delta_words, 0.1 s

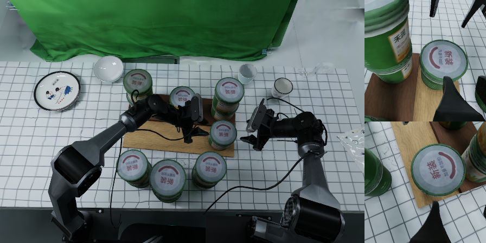R 238 794 290, -49 83 25, 42 -2 91, 60. L 90 784 296, 78 62 -6, -3 -6 -100, 35. Camera 938, 2 93 38, 100 -2 0

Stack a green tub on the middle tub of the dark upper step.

R left 18 up 25 near 18 tipaway 1 ccw 4 tipright 7 open 38 L left 21 up 25 near 12 tipnear 8 ccw 8 tipleft 3 close 35
